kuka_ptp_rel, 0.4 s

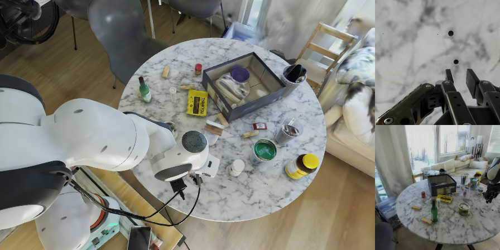R joints -20 2 -7 -158 1 160 -1, 346 -177 51, 0 0 -100, 45 89 0, 25. Camera 161 -306 933, 35 29 -89, 64 -77 0

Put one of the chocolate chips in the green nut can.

PTP_REL {A1 0.56, A2 4.32, A3 0.28, A4 -0.24, A5 2.37, A6 4.56, A7 -1.43}
GRIP(24.7)
